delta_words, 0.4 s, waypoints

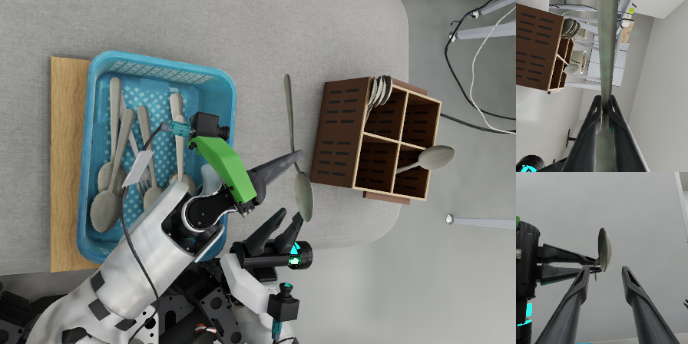R 318 497 -88, 11 -69 72, 99 8 -8, 30. L 304 482 -6, 90 6 43, -3 -98 19, 7. Camera 716, 48 88 -5, 88 -48 0

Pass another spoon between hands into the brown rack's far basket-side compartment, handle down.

R right 7 up 27 away 27 ccw 1 tipright 2 close 3 L right 0 tipaway 0 close 7
